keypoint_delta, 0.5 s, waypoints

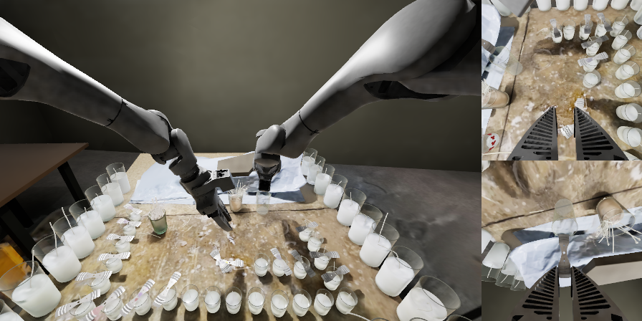R 113 466 694, 12 71 70, -99 0 17, 22. L -38 520 470, 40 91 9, 11 5 -99, 32. Base. Camera 678, 1 50 87, 100 -1 0

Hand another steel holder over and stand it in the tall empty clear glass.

R499530500494502500503502498 L500500500501501495500500504
